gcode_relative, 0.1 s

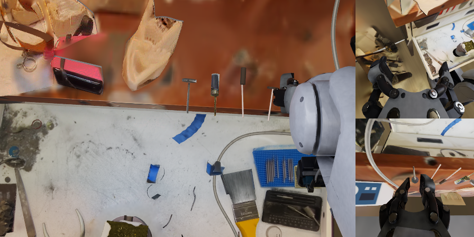R 496 -286 318, 35 4 -94, -10 99 0, 25. L 252 442 358, 74 -31 -60, -38 -92 0, 121. Camera 305 -179 998, 20 11 -97, 9 -99 -9

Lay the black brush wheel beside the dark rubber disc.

T1 G91 G1 X0.8 Y0.3 Z0.7 A0.0 B-0.3 C0.0 S30.7
